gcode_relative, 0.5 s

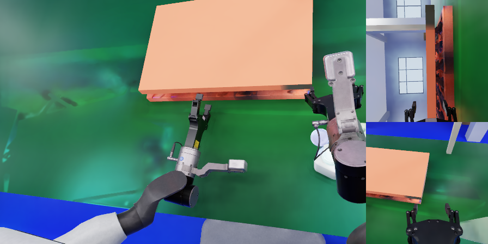R 470 -235 179, 82 10 -57, 13 -99 2, 71. L 486 91 79, 99 -14 0, 0 -1 -100, 69. Camera 147 -204 863, 31 39 -87, 14 -92 -36

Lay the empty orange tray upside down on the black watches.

T2 G91 G1 X-23.0 Y3.8 Z13.1 A0.0 B0.0 C0.0 S70.6
